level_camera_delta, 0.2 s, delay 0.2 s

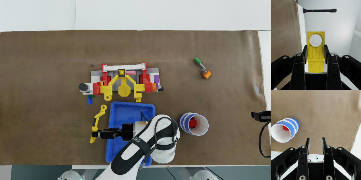R 456 551 -27, 0 100 0, 100 0 9, 31. L -171 649 -112, -100 3 -4, -3 -100 1, 36. Camera 858, 0 99 12, 100 0 0

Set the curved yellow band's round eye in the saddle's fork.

R500500500500500500501 L513511510501503504464
